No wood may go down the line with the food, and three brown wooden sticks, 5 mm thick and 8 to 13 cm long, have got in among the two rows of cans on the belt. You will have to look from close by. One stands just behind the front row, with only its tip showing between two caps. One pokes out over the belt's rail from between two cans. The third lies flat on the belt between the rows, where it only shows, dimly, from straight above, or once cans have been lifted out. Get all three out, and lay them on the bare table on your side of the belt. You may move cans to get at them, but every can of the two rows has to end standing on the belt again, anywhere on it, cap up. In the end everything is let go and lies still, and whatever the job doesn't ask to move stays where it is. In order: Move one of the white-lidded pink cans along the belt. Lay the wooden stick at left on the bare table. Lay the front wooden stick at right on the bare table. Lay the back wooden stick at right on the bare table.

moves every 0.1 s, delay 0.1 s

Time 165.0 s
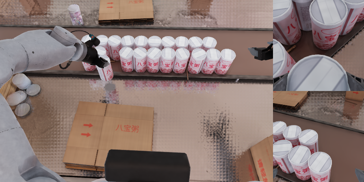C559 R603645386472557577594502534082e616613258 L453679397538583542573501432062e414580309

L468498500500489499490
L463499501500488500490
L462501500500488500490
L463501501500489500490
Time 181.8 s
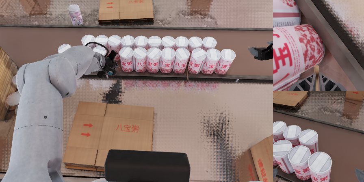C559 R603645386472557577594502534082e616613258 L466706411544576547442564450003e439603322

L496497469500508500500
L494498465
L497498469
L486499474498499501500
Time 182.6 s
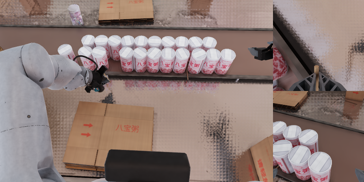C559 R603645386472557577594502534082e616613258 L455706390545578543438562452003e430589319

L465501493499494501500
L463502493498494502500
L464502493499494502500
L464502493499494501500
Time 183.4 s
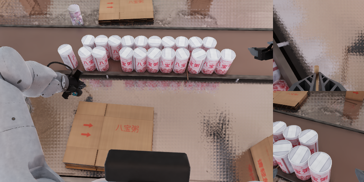C559 R603645386472557577594502534082e616613258 L427708385534582547445558440003e419588314

L464500495499494501500
L464500494499494501500
L463502494499493502500
L466503494499494501500
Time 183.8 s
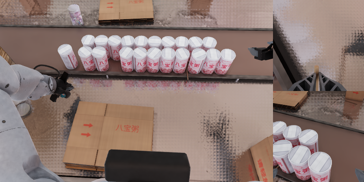C559 R603645386472557577594502534082e616613258 L412708383528583548449555435003e412589311

L471504494499495501500
L479503495499496501500
L487508497
L491512498
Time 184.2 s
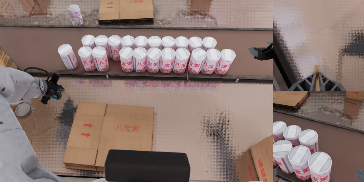C559 R603645386472557577594502534082e616613258 L402710381524584549452554431003e409591309

L493513497500498500500
L496509499
L498507500
L500507500
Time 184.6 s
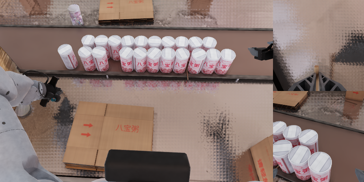C559 R603645386472557577594502534082e616613258 L400714381523584549453554430003e409595310

L501508500
L501508500
L501507501
L501504501
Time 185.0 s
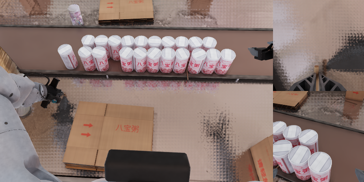C559 R603645386472557577594502534082e616613258 L399717380523584549453554430003e409598310

L501501501500500500514
L501500501500500500514
L501500501500500500509
hold
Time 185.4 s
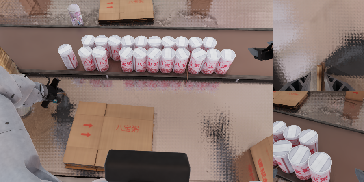C559 R603645386472557577594502534082e616613258 L400718381523584549453554430015e409599310

hold
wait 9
R487504503500501500460 L500491498
R473509507500502500460 L500481497
R462512507500501500460 L500474499500500500540
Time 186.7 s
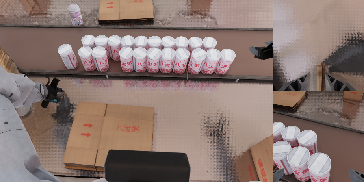C559 R601646387474557578595501531058e616614259 L400716380523584549453553430016e409596310

R462512507500501500473 L500473499500500499540
R465510507500501501485 L500474499500500499540
R465510507500501501495 L499478498500499500521
R464511508 L500481498500499500509
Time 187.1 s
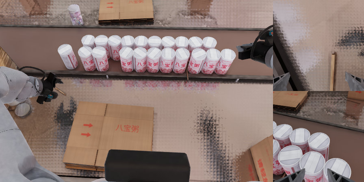C559 R588651390477557579596501528023e614618263 L400706380523584549453553430065e408588308

R463511507499501501500 L500484499
R463511507 L500491499
R461511508500501500500 L501497499e496498496
R464511507
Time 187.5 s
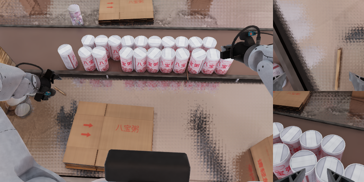C559 R575655394479557579597500525022e611624268 L399701380522584549453553430070e408583306

R462511506500500501500
R463512507500502501500
R462512507
R461512507499501501500e484511519
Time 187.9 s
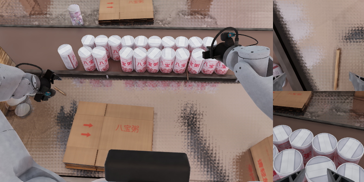C559 R562659398482557580598500522022e605631275 L399700379523584549453553430070e407583305

R463511508e482510520
R464508508500501500500
R465509508
R462510508500501501500
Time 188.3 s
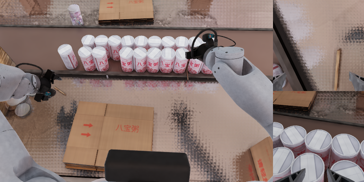C559 R549663401484558580598500519022e598636282 L400700379523584549453553430070e407583305

R464510508500502501500
R463510508
R463510508500502500500
R465509507
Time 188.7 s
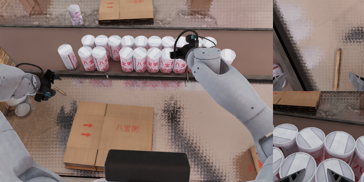C559 R536668405487558581599500516022e589641289 L400700379523584549453553430070e407583305

R462509507500501501500
R464510508500502500500
R464510507
R464509507500501501500
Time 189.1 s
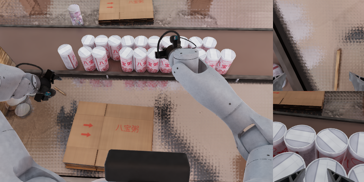C559 R523672409490558581599500513022e578644295 L400700379523584549453553430070e407583305

R468508507500502501500
R471508505
R477506505500501500500
R487503503
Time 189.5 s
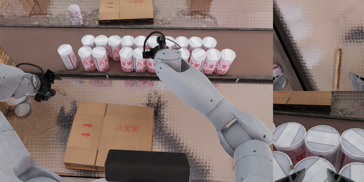C559 R512675412491557581599500510022e568645299 L400700379523584549453553430070e407583305

R488502502
R490503503
R489503502500501500500
R490502502
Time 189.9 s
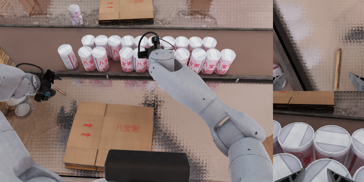C559 R507677413492558581600500509022e564645301 L400700379523584549453553430070e407583305

R491501502
R492501502
R492502502
R492502501
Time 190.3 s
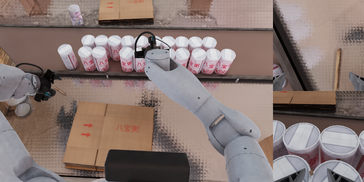C559 R504678414493558581600500509022e561645302 L400700379523584549453553430070e407583305

R495501500
R497500500
hold
hold
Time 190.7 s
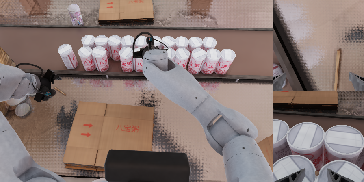C559 R503678414493558581600500509022e559645302 L400700379523584549453553430070e407583305

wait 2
R500503502
R500507503
R500510503
R499510503
R499510503
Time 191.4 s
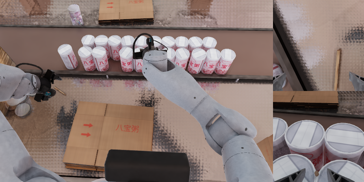C559 R503681415493557582600500509022e559645302 L400700379523584549453553430070e407583305

R499510503
R499506502
hold
R499499500500501500478
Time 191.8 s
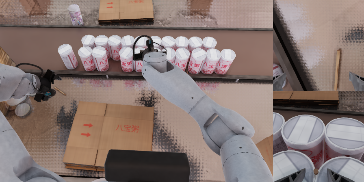C559 R503684416493558581600500509022e557645303 L400700379523584549453553430070e407583305

R500500500500501500478
R500500500500500500491
hold
hold
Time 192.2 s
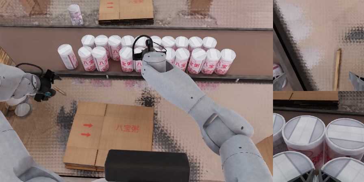C559 R503684416493557582600500508004e557645303 L400700379523584549453553430070e407583305

hold
R500485498
R501471497
R500457498
R501453498
